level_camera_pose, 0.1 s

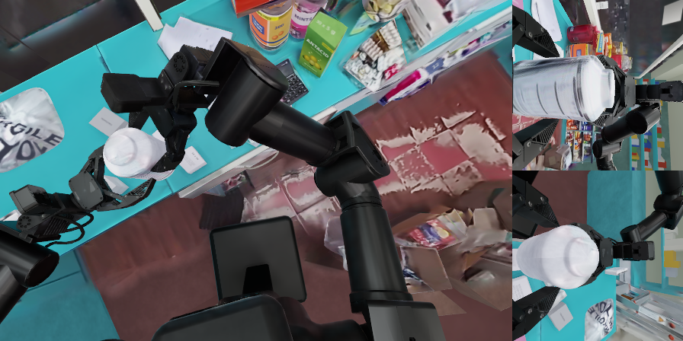R -249 504 110, -66 64 -40, -51 1 86, 98. L -257 540 105, 81 9 58, 58 0 -81, 101. Camera 769, -1 99 14, 100 1 0
R438626277434564460449501586098 L436635276581509558558500419101

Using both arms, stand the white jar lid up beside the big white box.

R438626277434564460449500586070 L435634277581509558559500419073
